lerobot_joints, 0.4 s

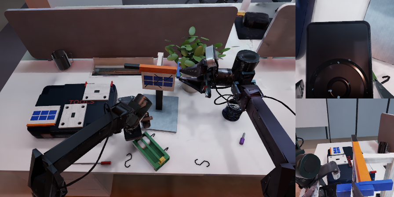R joints 4 109 103 7 -79 -1, 453 -82 363, 8 100 -1, 100 -8 -2, 33. L joints -35 110 96 -58 -23 -46, 400 108 127, 44 13 -89, 27 -96 -1, 70. Camera 4 -4 815, 61 6 -79, 5 -100 -3
{"right_j1.pos": 4.3, "right_j2.pos": 109.1, "right_j3.pos": 102.6, "right_j4.pos": 7.1, "right_j5.pos": -79.3, "right_j6.pos": -0.5, "right_grip.pos": 37, "left_j1.pos": -35.4, "left_j2.pos": 109.7, "left_j3.pos": 96.3, "left_j4.pos": -57.7, "left_j5.pos": -22.6, "left_j6.pos": -46.2, "left_grip.pos": 80}

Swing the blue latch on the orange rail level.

{"right_j1.pos": 1.8, "right_j2.pos": 109.4, "right_j3.pos": 101.4, "right_j4.pos": 10.4, "right_j5.pos": -81.6, "right_j6.pos": 0.7, "right_grip.pos": 36, "left_j1.pos": -40.5, "left_j2.pos": 113.6, "left_j3.pos": 98.2, "left_j4.pos": -53.2, "left_j5.pos": -22.1, "left_j6.pos": -43.3, "left_grip.pos": 33}
